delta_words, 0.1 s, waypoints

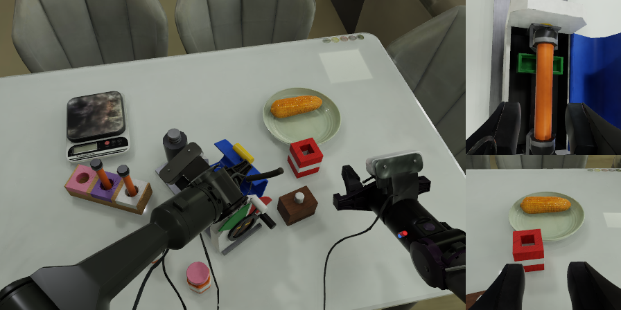R 224 563 366, -20 43 88, 98 0 22, 30. L -37 635 362, -7 87 48, 75 -28 60, 31. Camera 743, 0 82 58, 100 0 0

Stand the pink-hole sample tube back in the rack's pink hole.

R down 1 near 1 tipaway 0 open 1 L down 8 away 5 tipright 1 close 1
